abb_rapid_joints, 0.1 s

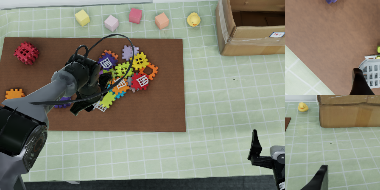R joints -3 -1 2 0 25 -3, 171 -313 179, 92 -8 -39, -6 -100 5, 100. L joints -23 111 -65 0 50 -74, 307 161 64, -2 2 -100, 76 -65 -3, 32. Camera -3 24 971, 34 -1 -94, -2 -100 0
T_ROB_R: MoveAbsJ [-3.3,-0.9,2.5,-0.2,24.6,-2.8], vmax, fine, tool0;
T_ROB_R: g_MoveTo 99.8;
T_ROB_L: MoveAbsJ [-23.3,110.7,-65.2,0.3,49.9,-74.1], vmax, fine, tool0;
T_ROB_L: g_MoveTo 31.8;

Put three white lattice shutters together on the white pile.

T_ROB_L: MoveAbsJ [-16.1,109.5,-62.0,0.2,47.5,-73.9], vmax, fine, tool0;
T_ROB_L: g_MoveTo 20.7;
